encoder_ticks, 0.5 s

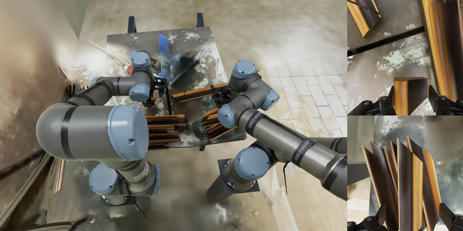R joints -60 -62 -143 -65 90 -70, 287 -267 118, 0 0 -100, 99 16 0, 87. L joints -95 -92 -127 -51 90 99, 406 107 86, 0 0 -100, -97 25 0, 56. Camera -186 19 1003, 47 -3 -88, -9 -100 -2
1368,1344,422,1304,3072,1257,87,964,1001,606,1465,3073,3172,56

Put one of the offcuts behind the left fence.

1368,1344,422,1304,3072,1257,87,986,907,748,1418,3073,3236,30
